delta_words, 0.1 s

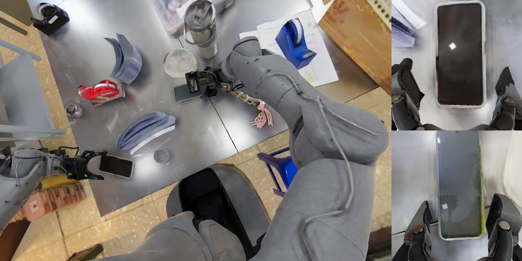R -127 664 223, -72 69 -7, -20 -11 97, 78. L -537 640 -97, 70 71 -7, -18 8 -98, 102. Camera 682, -21 97 7, 98 21 0

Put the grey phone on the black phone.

R left 5 down 5 near 2 tipaway 0 close 1 L right 0 close 1
